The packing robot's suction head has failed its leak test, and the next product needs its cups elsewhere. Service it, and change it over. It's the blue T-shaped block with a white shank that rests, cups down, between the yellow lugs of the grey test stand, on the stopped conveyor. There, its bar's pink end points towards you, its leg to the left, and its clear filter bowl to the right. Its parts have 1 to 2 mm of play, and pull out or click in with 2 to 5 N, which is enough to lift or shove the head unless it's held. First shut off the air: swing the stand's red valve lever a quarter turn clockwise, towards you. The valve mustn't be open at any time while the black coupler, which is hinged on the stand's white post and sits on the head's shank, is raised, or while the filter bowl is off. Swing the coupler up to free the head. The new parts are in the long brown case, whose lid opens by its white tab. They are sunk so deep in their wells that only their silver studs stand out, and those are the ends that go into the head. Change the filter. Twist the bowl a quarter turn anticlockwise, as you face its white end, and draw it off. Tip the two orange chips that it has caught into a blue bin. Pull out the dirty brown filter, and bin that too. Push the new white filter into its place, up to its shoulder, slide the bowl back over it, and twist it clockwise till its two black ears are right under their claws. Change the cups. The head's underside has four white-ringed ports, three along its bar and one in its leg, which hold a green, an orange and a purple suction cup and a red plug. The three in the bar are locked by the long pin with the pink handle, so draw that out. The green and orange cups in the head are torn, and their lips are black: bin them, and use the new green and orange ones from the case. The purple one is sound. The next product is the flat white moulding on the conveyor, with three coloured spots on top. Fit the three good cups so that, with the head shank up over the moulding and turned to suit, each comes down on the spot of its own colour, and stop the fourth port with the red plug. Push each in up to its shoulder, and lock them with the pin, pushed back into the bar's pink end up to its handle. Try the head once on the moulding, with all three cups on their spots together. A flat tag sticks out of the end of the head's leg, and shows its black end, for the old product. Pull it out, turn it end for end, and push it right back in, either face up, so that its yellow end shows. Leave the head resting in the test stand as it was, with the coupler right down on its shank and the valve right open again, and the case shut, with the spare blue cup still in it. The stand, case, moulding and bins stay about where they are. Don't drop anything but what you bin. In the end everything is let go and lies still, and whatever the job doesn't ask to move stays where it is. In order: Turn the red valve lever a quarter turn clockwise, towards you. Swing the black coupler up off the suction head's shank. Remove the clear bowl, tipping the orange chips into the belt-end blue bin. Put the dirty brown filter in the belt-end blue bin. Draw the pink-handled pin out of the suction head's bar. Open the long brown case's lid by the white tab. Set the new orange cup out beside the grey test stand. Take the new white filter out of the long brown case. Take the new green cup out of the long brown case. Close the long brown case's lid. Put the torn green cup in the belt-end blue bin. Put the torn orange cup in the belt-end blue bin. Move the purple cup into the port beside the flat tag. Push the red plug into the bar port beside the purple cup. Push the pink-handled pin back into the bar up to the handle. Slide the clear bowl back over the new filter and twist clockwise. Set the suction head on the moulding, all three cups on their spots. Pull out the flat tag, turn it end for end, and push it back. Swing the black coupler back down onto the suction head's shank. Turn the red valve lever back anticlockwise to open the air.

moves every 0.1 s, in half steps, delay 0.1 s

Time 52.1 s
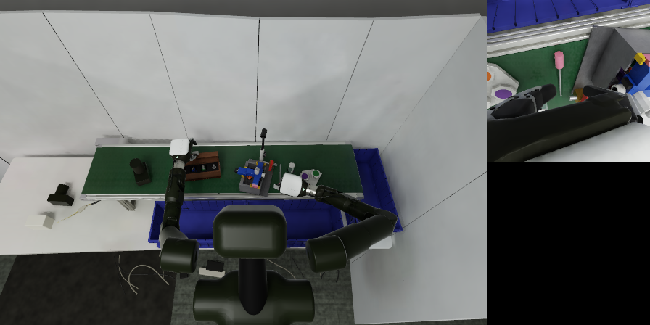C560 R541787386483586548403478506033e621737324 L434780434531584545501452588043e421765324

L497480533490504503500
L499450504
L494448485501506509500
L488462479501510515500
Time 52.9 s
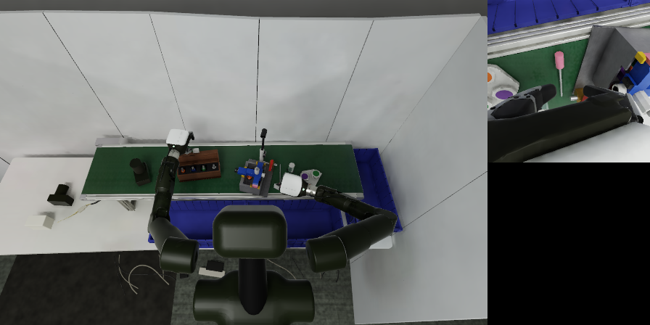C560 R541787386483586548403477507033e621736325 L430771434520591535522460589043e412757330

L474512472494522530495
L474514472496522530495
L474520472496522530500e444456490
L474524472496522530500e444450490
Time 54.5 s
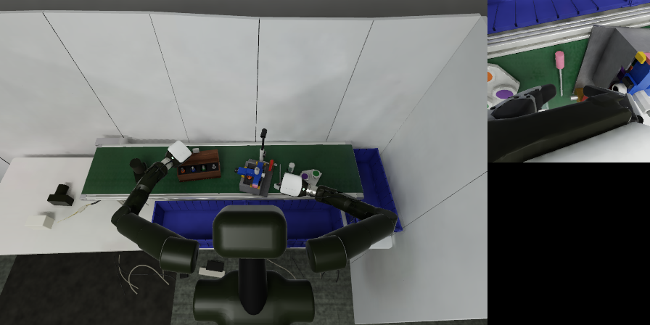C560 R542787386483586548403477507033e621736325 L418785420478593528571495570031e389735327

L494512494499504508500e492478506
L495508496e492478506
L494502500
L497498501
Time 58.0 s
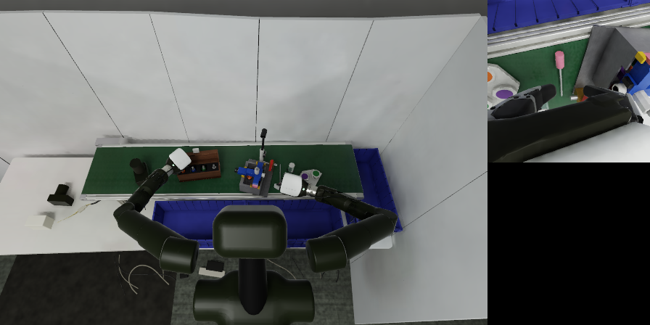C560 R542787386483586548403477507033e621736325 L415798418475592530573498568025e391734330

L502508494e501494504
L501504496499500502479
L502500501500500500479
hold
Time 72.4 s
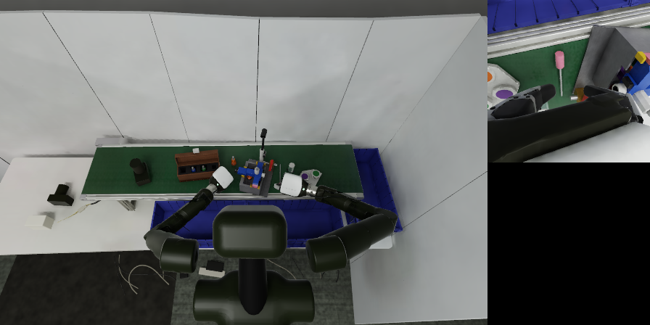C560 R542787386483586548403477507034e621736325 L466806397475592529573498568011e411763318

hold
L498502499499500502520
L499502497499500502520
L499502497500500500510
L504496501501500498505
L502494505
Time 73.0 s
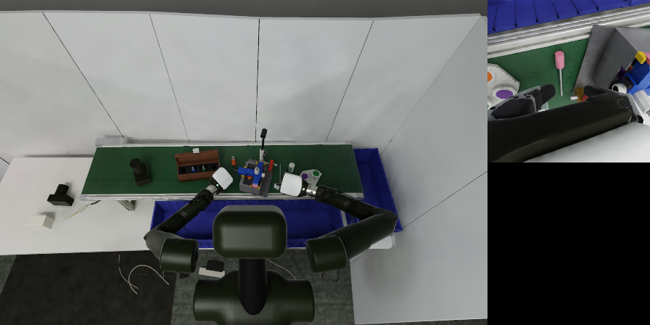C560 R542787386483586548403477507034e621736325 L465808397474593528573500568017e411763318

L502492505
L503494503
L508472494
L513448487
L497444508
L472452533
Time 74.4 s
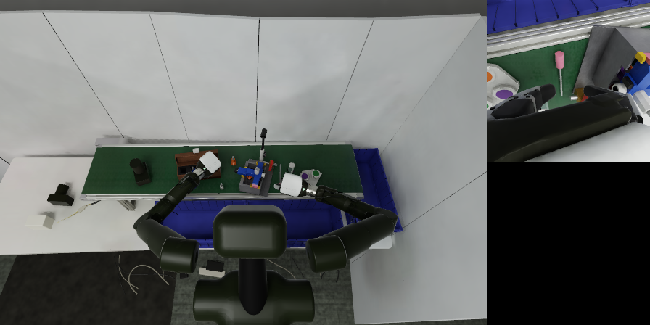C560 R542787386483586548403477507035e621736325 L451795412475593528573499568017e403752327

L475492523
L475492525
L476492521
L481492519
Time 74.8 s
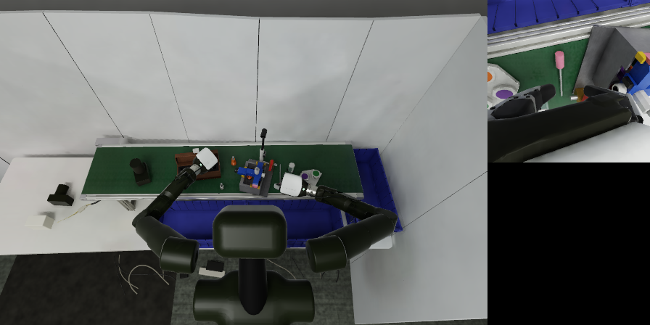C560 R542787386483586548403477507035e621736325 L447794416475593528574499568017e402749329

L484494516e489478513
L485494514e487478513
L483492513
L483494513
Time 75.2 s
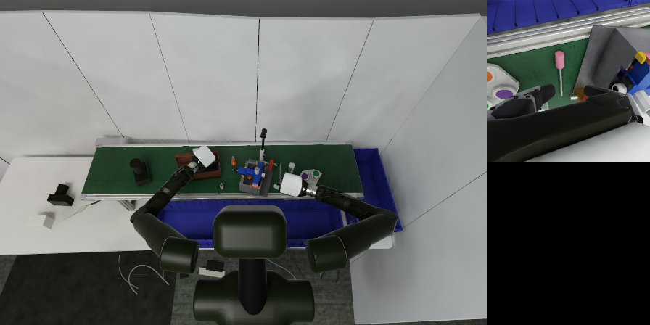C560 R542787386483586548403477507035e621736325 L445793418475593528574499567017e401746331

L488496511
L492498506
L496498501
hold
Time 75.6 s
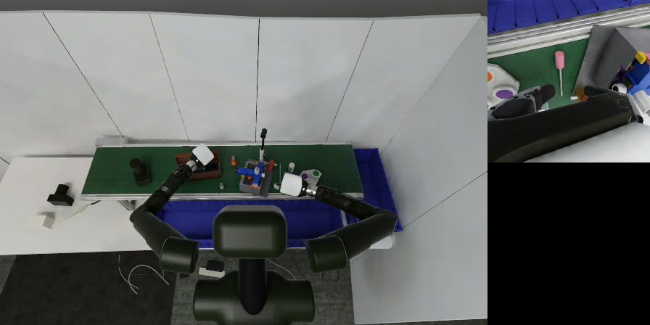C560 R542787386483586548403477507035e621736325 L443792420475593528573499568017e401745332

hold
hold
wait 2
L502512501
L500524500
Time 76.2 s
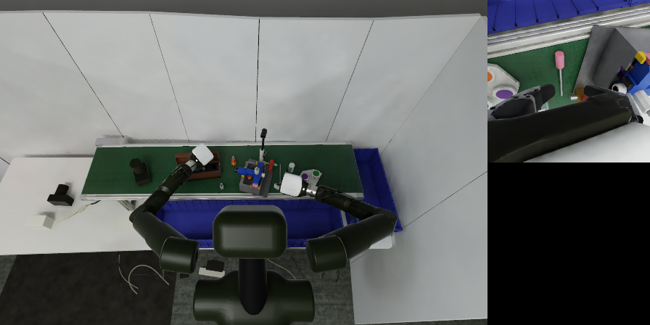C560 R542787386483586548403477507035e621736325 L443792420475593528573499568018e401745332

L498530499
L503526499
L501524498
L501522498
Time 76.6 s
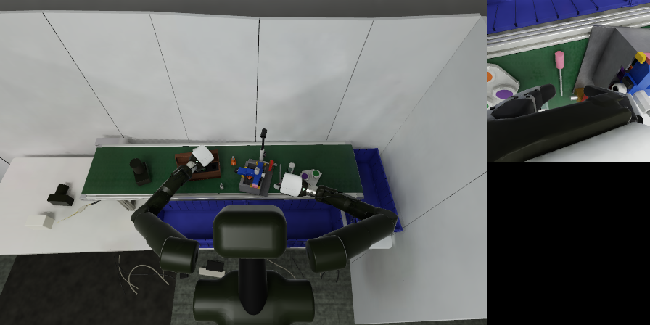C560 R542787386483586548403477507035e621736325 L443796420475593529574499568018e402746332

L499520497
L500520500e501498503
L500516500e501496504
L498510499
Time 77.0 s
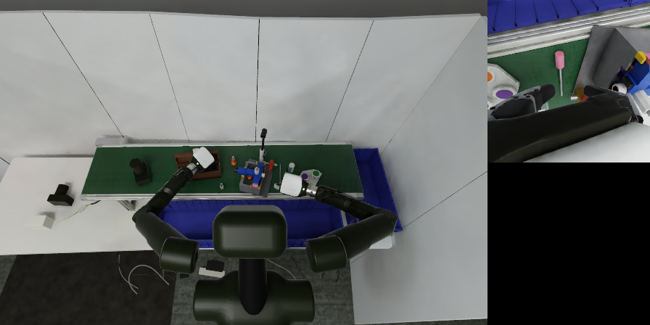C560 R542787386483586548403477507035e621736325 L443800420475593528574499568018e402747332

hold
L499498504503498499479
L499500504502498501479
L497500501500498500495
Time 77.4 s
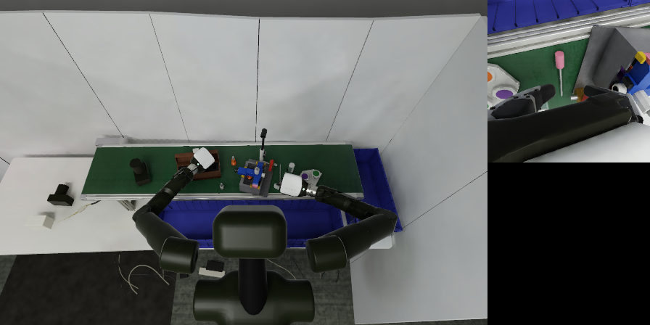C560 R542787386483586548403477507035e621736325 L443800420475593528574499568011e403747332

L498500499500500500495
L500500500500500500495
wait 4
L500486500
L500470500
L502456501
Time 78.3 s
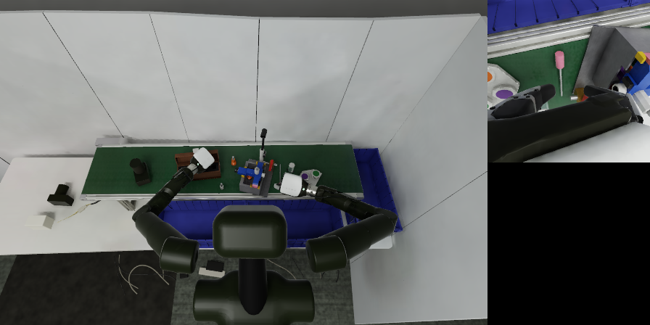C560 R542787386483586548403477507035e621736325 L443800419475593527573500568011e402746332

L501448503
L501446503
L501448503
L484458480
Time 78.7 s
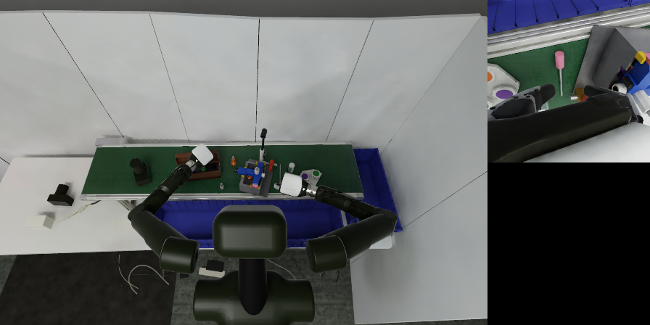C560 R542787386483586548403477507035e621736325 L442791420475593527573499569011e399743332

L464470458
L462484457
L458502450
L455508445
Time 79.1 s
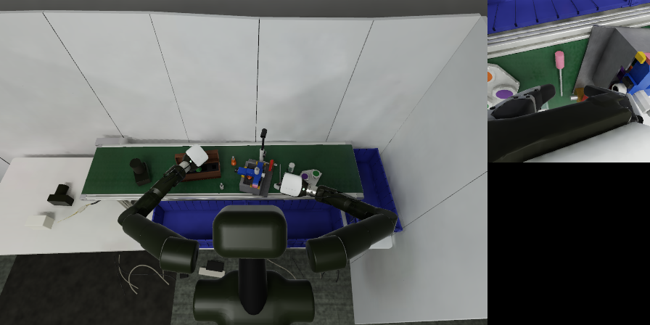C560 R542787386483586548403477507035e621736325 L437785414475592529573499568011e392739327

L465508459
L465522461
L464532456
L467532459
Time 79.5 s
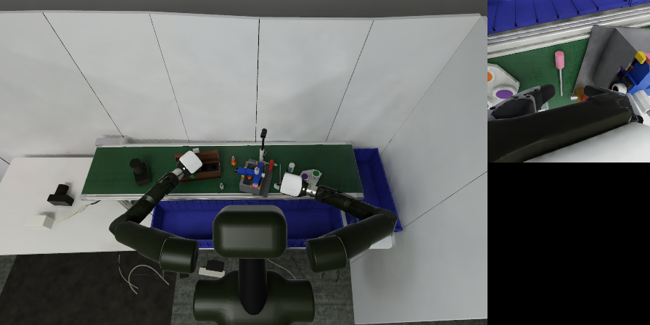C560 R542787386483586548403477507035e621736325 L430788406475593529574499568011e387738319

L467540461
L471542467
L476536473
L483538482
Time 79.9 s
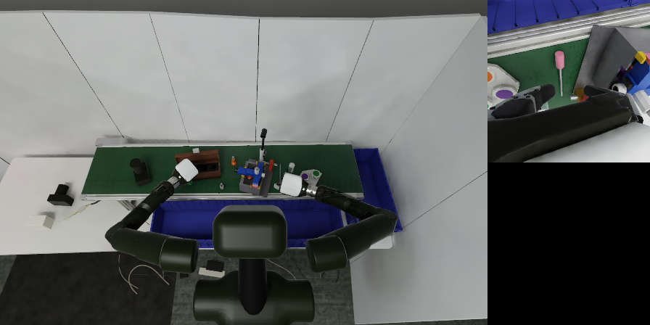C560 R542787386483586548403477507035e621736325 L426794400476593529574498567011e386739313

L492534491
L497530497
L501528496
L501522498
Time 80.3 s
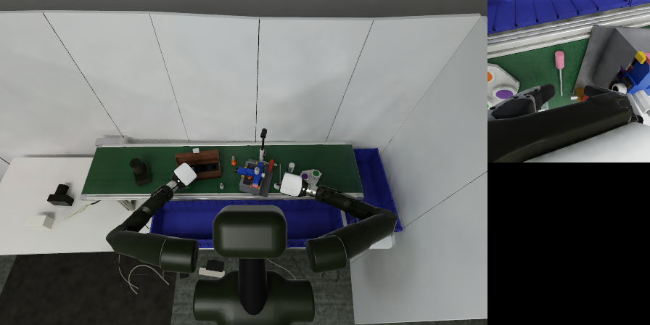C560 R542787386483586548403477507035e621736325 L423800398475592529573499568011e386741311

L501514498
L501512498
L503514499
L503518499
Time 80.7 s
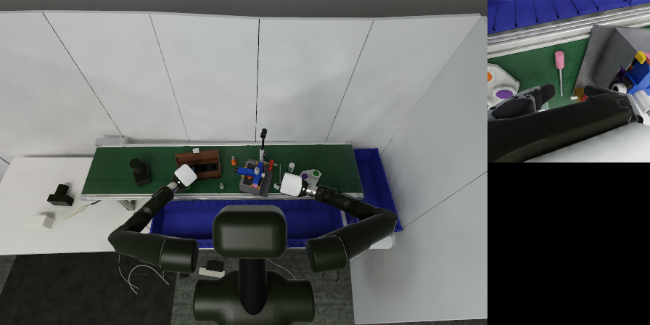C560 R542787386483586548403477507035e621736325 L423802398475592529573499568011e387742311

L503518499
L503512499
L501506498
hold
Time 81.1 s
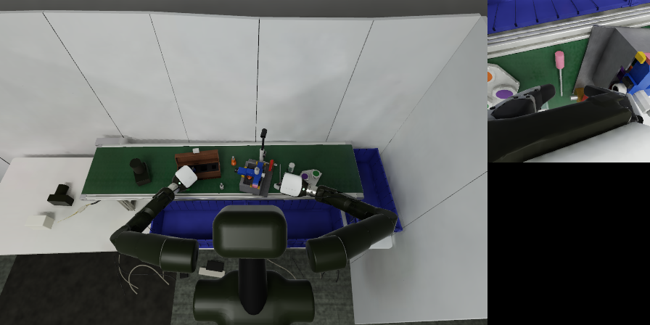C560 R542787386483586548403477507035e621736325 L423805398475592528573499568011e388744311

hold
L500500500500500500520
L502500501500500500520
L501502498500500500509
L501502498500500500505
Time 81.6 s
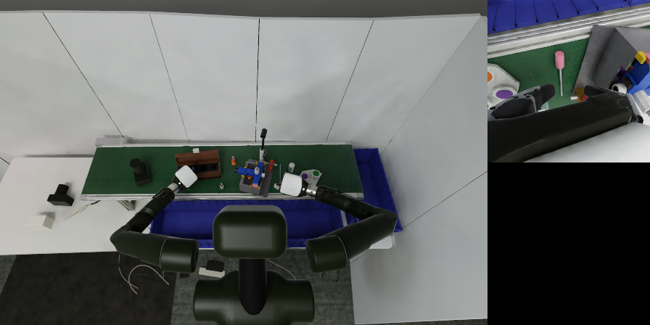C560 R542787386483586548403477507035e621736325 L423805398475592528573499568017e388744311

L500500500
hold
L508474494
L513450486
L518430504502494494508
L511422525504484489508
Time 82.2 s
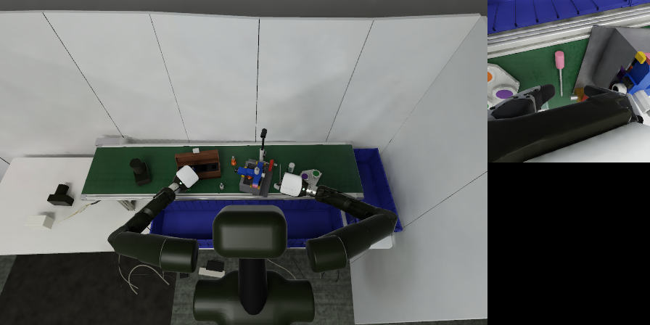C560 R542787386483586548403477507035e621736325 L425801396475593527573499569018e387742311

L511416548506476483512
L513408566507472479510
L513416574506470477513
L518424576506470475511
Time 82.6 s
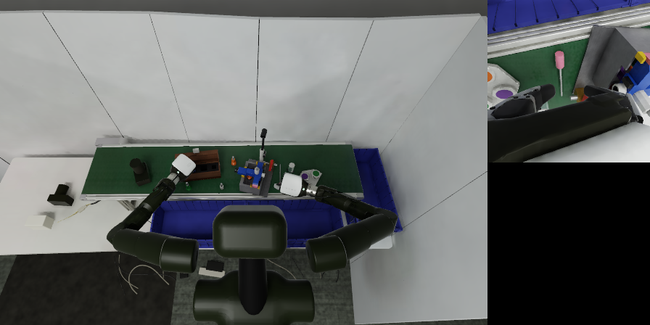C560 R542787386483586548403477507035e621736325 L426786405481595524558491581028e387741314

L519448574506468475513
L517464573506468475511e557546543
L516490565503472478513e566552537
L515504556503476480510
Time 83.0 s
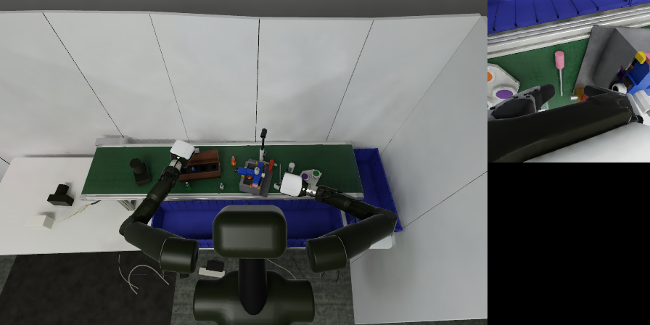C560 R542787386483586548403477507035e621736325 L429777418492596525538480590041e395746322

L512510544501480484507
L506504525501488490505
L505500523501490492510e541528510
L502502524501490492510e547532510
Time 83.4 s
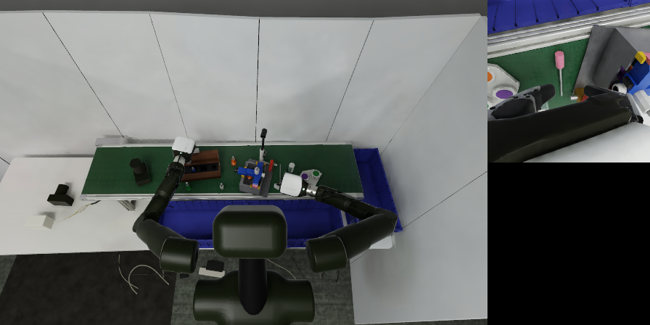C560 R542787386483586548403477507035e621736325 L431780425498597525526477594046e402751326

L507506522499490489507
L507508515499492491500
L506506515500494494500
L502500518502492494500e533518509
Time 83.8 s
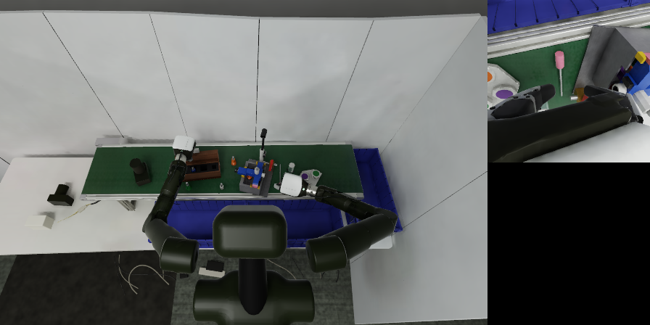C560 R542787386483586548403477507035e621736325 L431781429501597525518475595052e410756328

L501500517502492494500e539520509
L507504515501494492500
L506504508
L502498505
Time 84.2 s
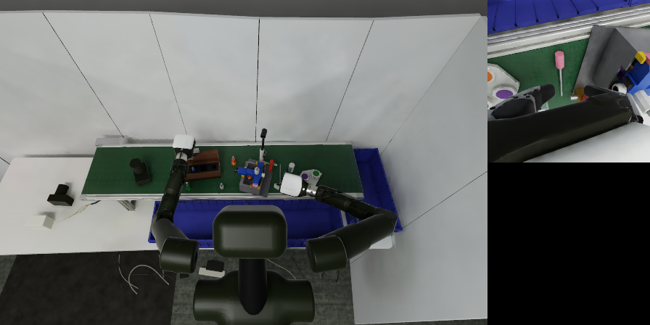C560 R542787386483586548403477507035e621736325 L431782431503597526512474596052e415759329

L499496502
L499496502
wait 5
L501520498
L501540498
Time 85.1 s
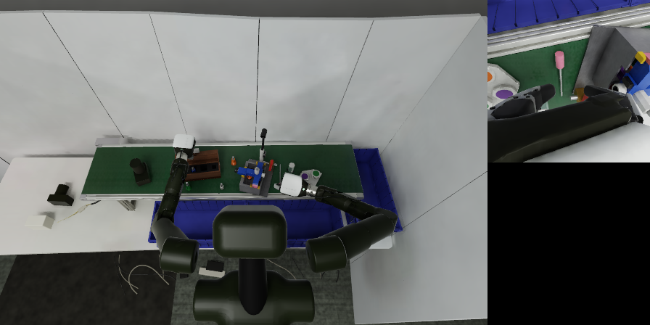C560 R542787386483586548403477507035e621736325 L431781432504596527511473596052e416759330

L501552496
L501562492
L505530468e512524470
L508498446e503528453
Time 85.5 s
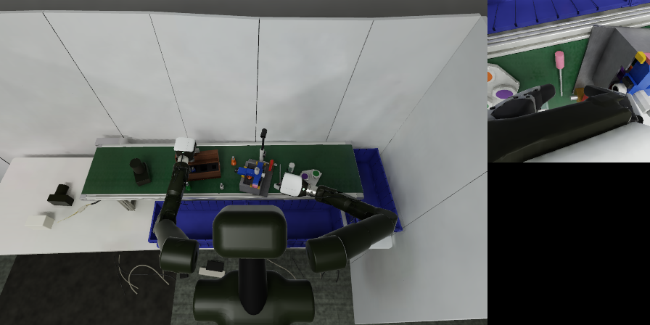C560 R542787386483586548403477507035e621736325 L431789432503596527511473596052e418761328

L510482434
L509486429
L508500427
L506512426e511532430
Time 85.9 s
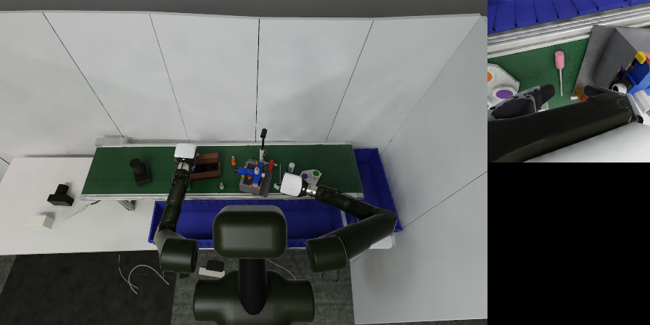C560 R542787386483586548403477507035e621736325 L434786421504596527512473595053e418766318

L506528428e522534429
L507542430
L507548443
L505552453
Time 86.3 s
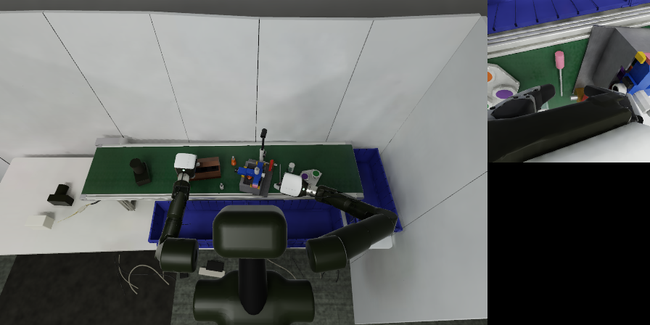C560 R542787386483586548403477507035e621736325 L434788410503596529512471595053e419771308

L504548463
L504546470e524516466
L503534480e522512480
L504520489
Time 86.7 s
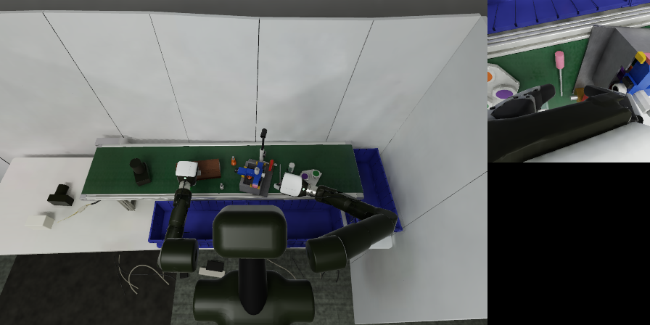C560 R542787386483586548403477507035e621736325 L435795404503596528512472595053e422773301

L501484496
L501456498
L522448503496504492500
L544446508497506484500
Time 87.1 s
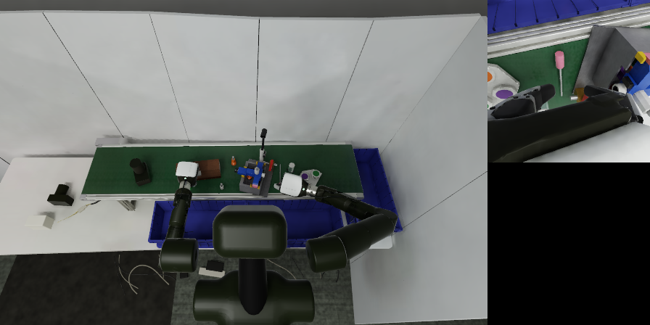C560 R542787386483586548403477507035e621736325 L436793402505597524512476596053e423774301

L561464508493506478500
L571478507491506476500e545510530
L570486507491506476500e550510526
L575488504491506476496
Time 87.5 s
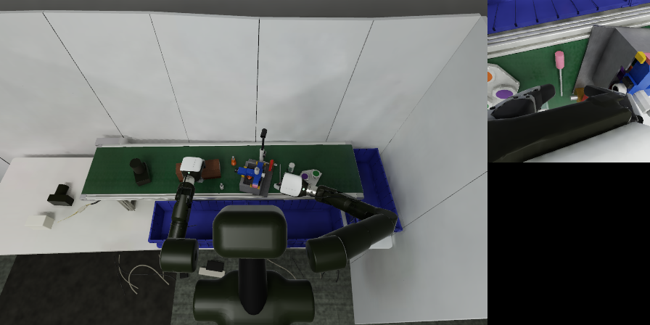C560 R542787386483586548403477507035e621736325 L447788403519597518512480597053e427774307

L575488504492506474500
L571490503491506476500
L568490504489504475500
L570492505488504475500
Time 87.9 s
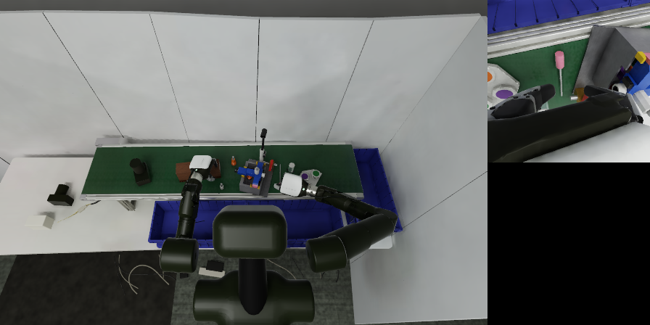C560 R542787386483586548403477507035e621736325 L461786404535593511514484598053e435775311

L568494504489506475500
L568492504489506475500e557502519
L571494503488504475500e564502517
L571492503489506475500
